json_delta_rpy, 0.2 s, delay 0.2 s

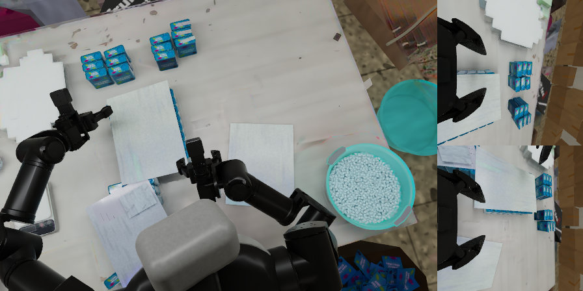R 365 -46 183, 55 1 -83, 1 -100 0, 92. L 616 273 176, 57 -13 -81, -1 -99 15, 92. Camera 141 -68 1335, 20 -5 -98, -25 -97 0

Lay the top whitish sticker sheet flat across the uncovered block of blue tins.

{"right": {"position": {"x": -1.0, "y": 0.7, "z": 0.0}, "rotation": {"roll": 0.2, "pitch": 0.1, "yaw": 0.2}}, "left": {"position": {"x": 0.1, "y": -0.6, "z": 0.3}}}
